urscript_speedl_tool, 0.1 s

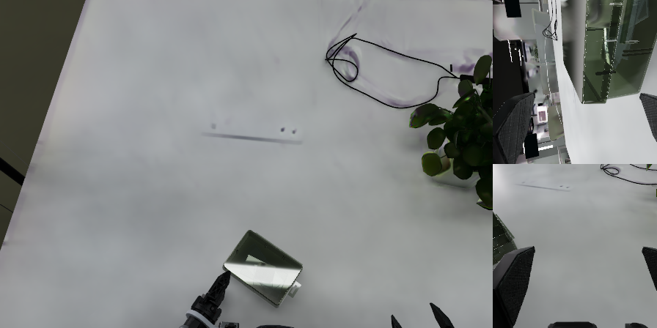R 347 878 75, -27 26 93, 96 6 27, 82. L -31 984 151, 50 25 83, -14 97 -21, 82. Camera 1057, 1 91 42, 100 -2 0

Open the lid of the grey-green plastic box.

speedl(in_tool([0.000, 0.000, 0.000, 0.00, 0.00, 0.00]), a=5) # right
rq_move(0) # right
speedl(in_tool([0.005, -0.001, -0.002, 0.00, 0.00, 0.03]), a=5) # left
rq_move(0) # left
